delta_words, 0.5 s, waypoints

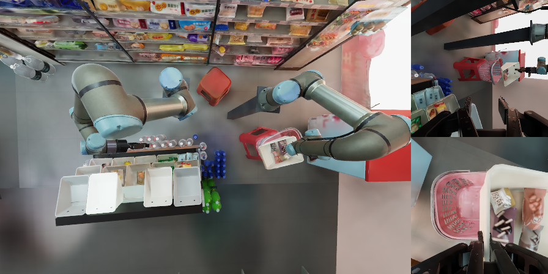R 791 1239 -130, 4 100 1, -93 4 -37, 7. L -307 1033 -87, 82 57 -1, 57 -82 -2, 48. Camera 940, 6 100 -3, 100 -6 0

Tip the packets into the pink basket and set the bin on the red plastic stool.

R right 119 down 3 away 21 tipaway 8 ccw 3 tipright 18 close 7 L left 10 up 2 away 1 open 1
